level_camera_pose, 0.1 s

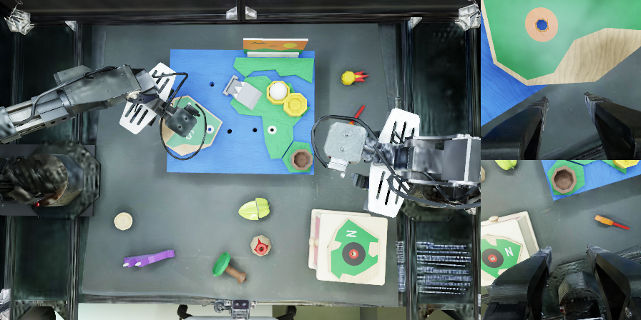R 194 571 23, -20 98 3, 27 2 96, 33. L -209 757 169, -2 100 2, -55 0 -84, 35. Camera 861, -2 100 5, 100 2 0
R548643256480598503527502596033 L448689292498600502445500416035

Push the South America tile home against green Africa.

R549643256480598503527502596034 L449689292498600502445501417035
